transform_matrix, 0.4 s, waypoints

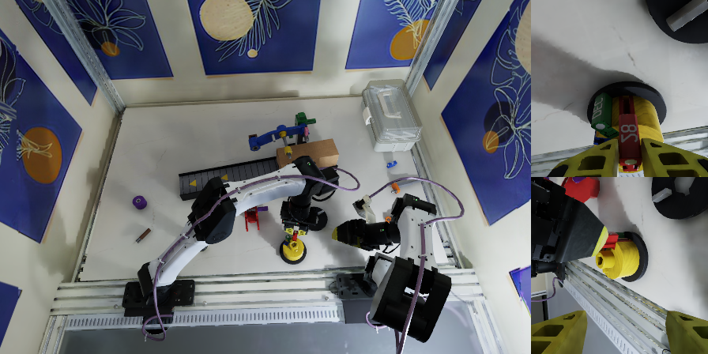R 110 -213 115, 16 77 -61, 8 -63 -77, 50. L 153 -96 69, -26 7 -96, -24 -97 0, 12. Camera -196 -23 941, 53 1 -85, -3 -100 -3
right matrix: 0.984 0.078 0.161 0.110 -0.076 -0.630 0.773 -0.213 0.162 -0.773 -0.614 0.115; gripper: 0.050
left matrix: 0.936 -0.238 -0.258 0.153 -0.229 -0.971 0.067 -0.096 -0.267 -0.004 -0.964 0.069; gripper: 0.012

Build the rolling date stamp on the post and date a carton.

right matrix: 0.984 0.077 0.160 0.110 -0.076 -0.629 0.774 -0.213 0.160 -0.774 -0.613 0.115
left matrix: 0.942 -0.230 -0.245 0.155 -0.221 -0.973 0.063 -0.096 -0.253 -0.006 -0.967 0.064; gripper: 0.000
